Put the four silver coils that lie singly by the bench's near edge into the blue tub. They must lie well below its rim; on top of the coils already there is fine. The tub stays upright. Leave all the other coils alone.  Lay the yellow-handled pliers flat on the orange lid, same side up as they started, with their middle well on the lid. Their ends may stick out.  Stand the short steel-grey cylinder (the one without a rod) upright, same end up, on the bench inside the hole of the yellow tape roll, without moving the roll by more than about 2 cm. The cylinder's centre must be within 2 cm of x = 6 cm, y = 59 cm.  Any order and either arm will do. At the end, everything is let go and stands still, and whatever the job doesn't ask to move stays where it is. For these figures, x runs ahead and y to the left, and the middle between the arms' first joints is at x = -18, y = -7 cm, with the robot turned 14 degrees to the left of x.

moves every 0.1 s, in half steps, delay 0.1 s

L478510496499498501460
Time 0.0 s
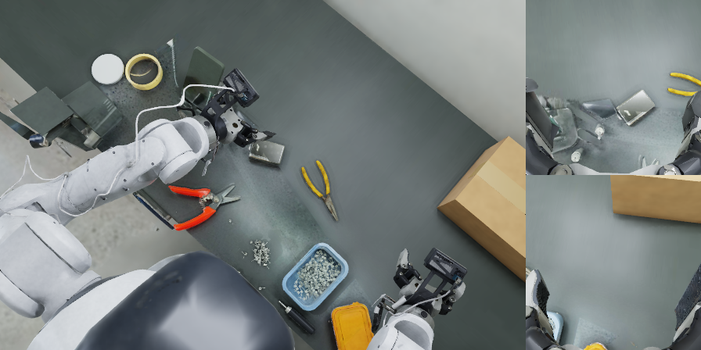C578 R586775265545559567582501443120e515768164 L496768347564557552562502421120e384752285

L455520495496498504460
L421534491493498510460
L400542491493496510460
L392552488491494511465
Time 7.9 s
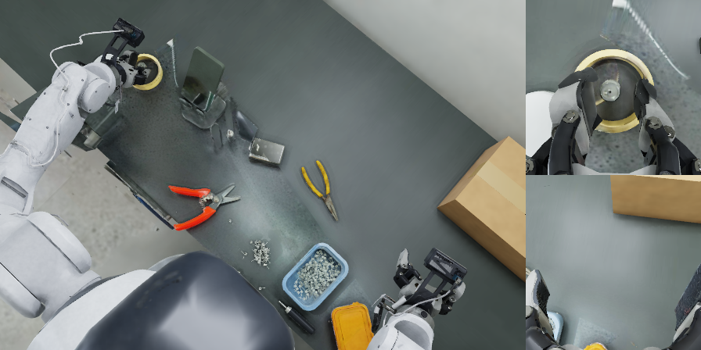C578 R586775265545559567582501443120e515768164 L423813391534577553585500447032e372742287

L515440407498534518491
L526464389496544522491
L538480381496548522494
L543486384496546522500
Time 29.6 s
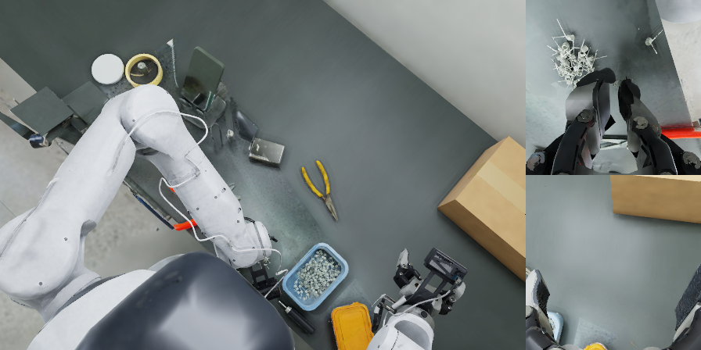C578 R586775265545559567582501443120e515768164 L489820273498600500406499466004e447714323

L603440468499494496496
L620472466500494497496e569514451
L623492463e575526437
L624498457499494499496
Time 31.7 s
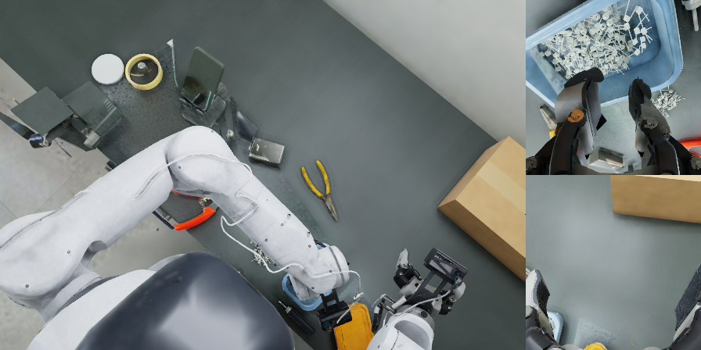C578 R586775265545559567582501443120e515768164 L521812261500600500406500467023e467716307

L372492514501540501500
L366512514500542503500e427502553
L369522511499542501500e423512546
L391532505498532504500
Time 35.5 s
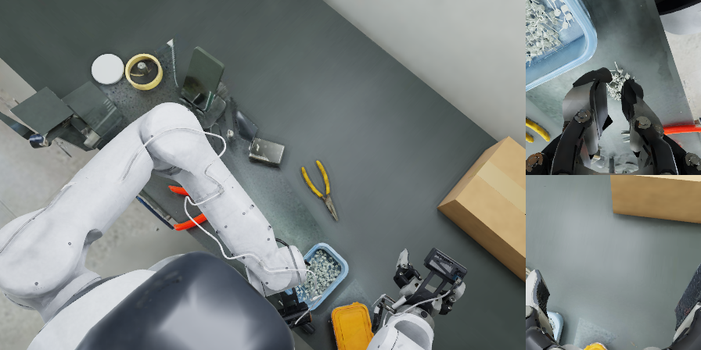C578 R586775265545559567582501443120e515768164 L507810261499600500405499468009e457719314

L600518490499486499491
L571540492499490499491e543512447
L534554496e526518460
L510556502
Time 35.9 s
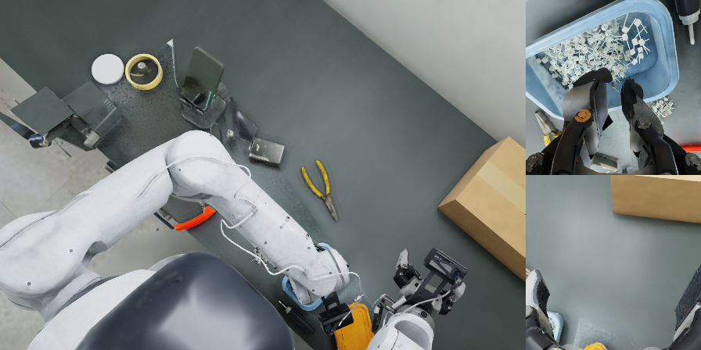C578 R586775265545559567582501443120e515768164 L525815258500600499408500460009e467721304

L499536501
L499510499
hold
hold
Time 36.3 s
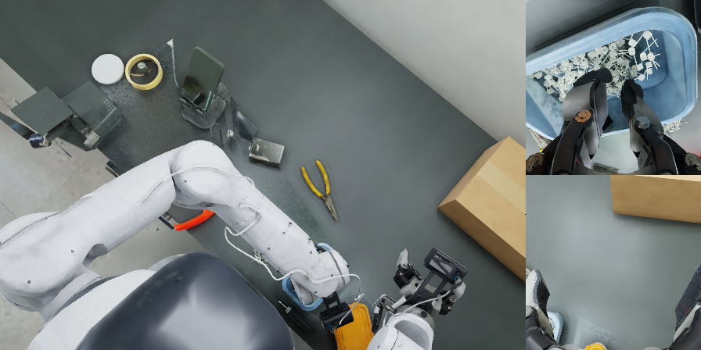C578 R586775265545559567582501443120e515768164 L525821259500600500409500460009e468723301

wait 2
L501498499500500500517
L501498499500500500517
L500470500500500500513
L499442501
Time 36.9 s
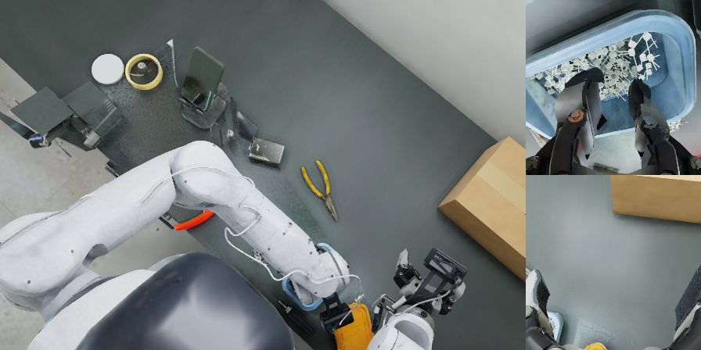C578 R586775265545559567582501443120e516768164 L525820258499600500408499460023e468723302

R481512520494490500460 L469432526499484496500
R463522539487480501460 L437436547496470493500
R439534567480466502460 L408452563493462493540
R426542585477458502479 L400462562492458491540
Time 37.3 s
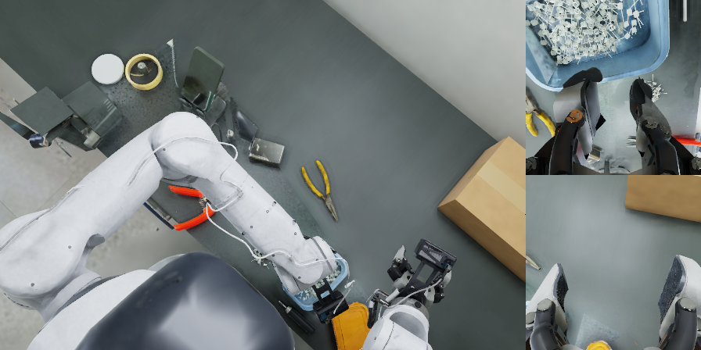C578 R580779270538564567588498452083e518768167 L517808264503600498416502447031e458717313

R418546591477454502491 L392470566492456491531
R417546590476454500500 L397468568493456490512
R417548590476454500500 L396470571492456491500
R417552590474454502500 L398470572492456491500
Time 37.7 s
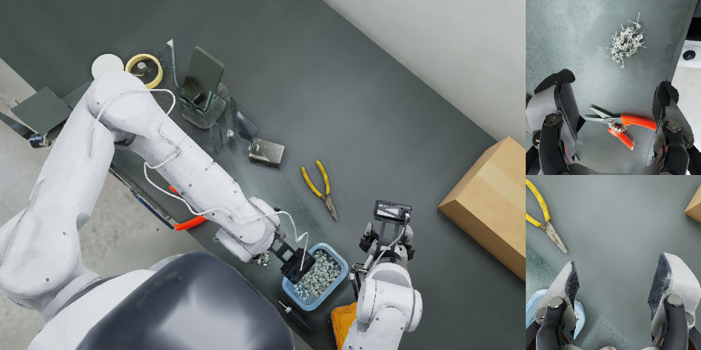C578 R564789287516576563598493484068e527766180 L496801278511599495437503422068e431713328

R418560586474456502500e543474591 L399472576492454491500
R420562584474454502500e538468595 L402472576492454491500
R426570576473454500500 L402472579493454493500
R428572572474456502500 L402472579493454493500
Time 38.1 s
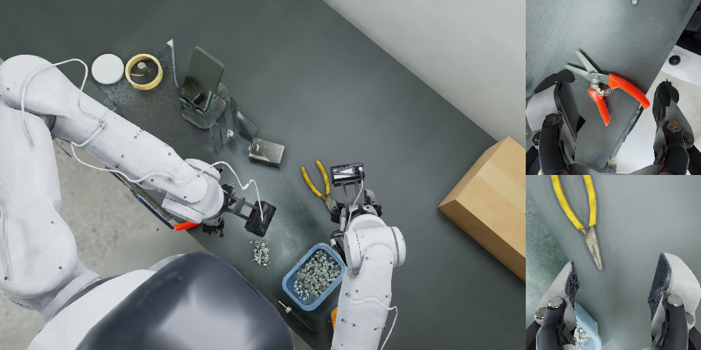C578 R547802304495587549598495518068e533762198 L476795294520598495465502406068e398705329

R441562557480464502500 L419478563495464494500
R456548543484472501500 L437484550496472496500
R479524522492486500500 L468492524497484497500
R494506508 L488498508500494500500
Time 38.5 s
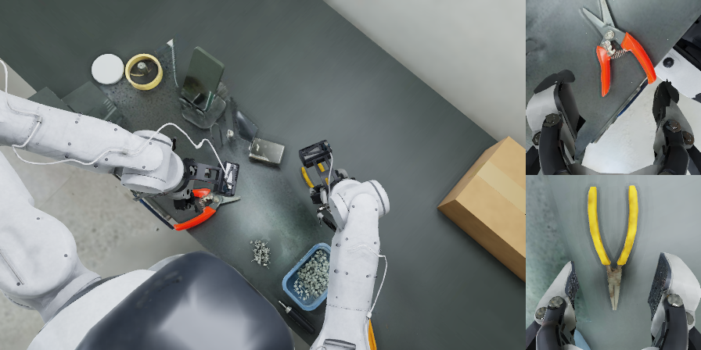C578 R535814314484593534591500541068e533755215 L462791306525597496488500401068e376697320

R503500503
hold
hold
hold
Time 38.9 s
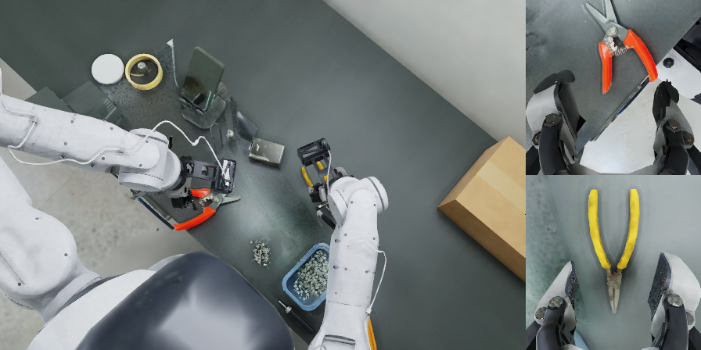C578 R535814315484593534591500542068e533754216 L461791306525597497489500401068e375697319

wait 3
R499518501
R497534503500502500500
R496548498
R494552500500504500500
R497542497
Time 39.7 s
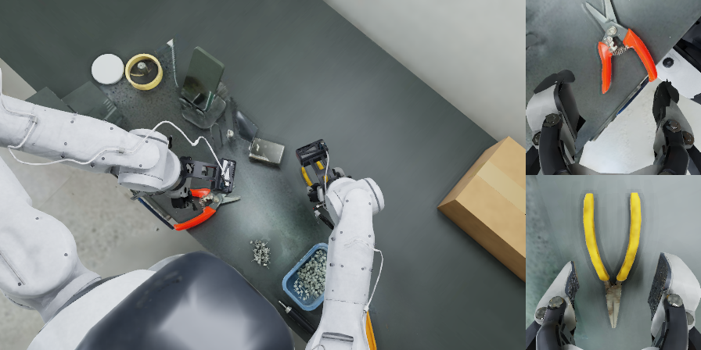C578 R535821316485592535591499541068e532753217 L461791306525597497489499401068e375697319

R496530496
R497516497
R497506497
R499500499499500501460
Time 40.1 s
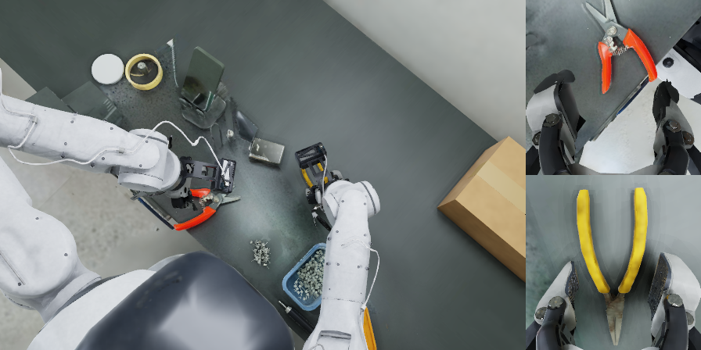C578 R535826316485593535592500540068e531753218 L461791306525597497489499401068e375697319

R500500500499500501460
R500500500500500500460
R501500499500500500460
R501500499500500500460
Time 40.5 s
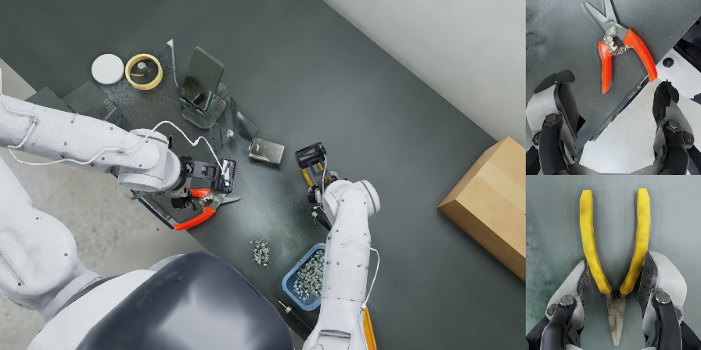C578 R534826316485593534592500540047e531753218 L461791306525597497489499401068e375697319

R501500499500500500460
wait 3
R499480499
R499462496
R503428489
